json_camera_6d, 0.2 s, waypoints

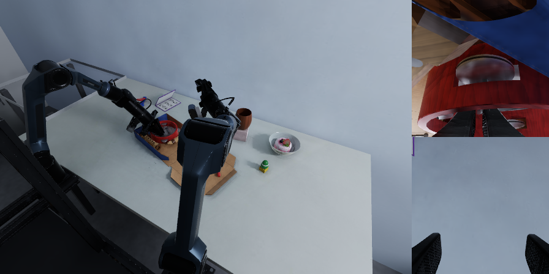R -19 -181 799, -42 -64 64, -23 -61 -76, 69. L -208 -20 957, 59 65 48, 13 -66 74, 6. Camera 657, 0 -74 -67
{"right": {"position": [-0.019, -0.181, 0.799], "rotation": [-0.879, 0.465, -0.107, -0.231, -0.610, -0.758], "gripper": 0.069}, "left": {"position": [-0.208, -0.020, 0.957], "rotation": [-0.794, 0.379, 0.474, 0.127, -0.660, 0.741], "gripper": 0.006}}

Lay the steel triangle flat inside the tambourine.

{"right": {"position": [-0.019, -0.181, 0.799], "rotation": [-0.879, 0.465, -0.107, -0.231, -0.610, -0.758], "gripper": 0.070}, "left": {"position": [-0.208, -0.016, 0.962], "rotation": [-0.801, 0.370, 0.470, 0.130, -0.660, 0.740], "gripper": 0.000}}
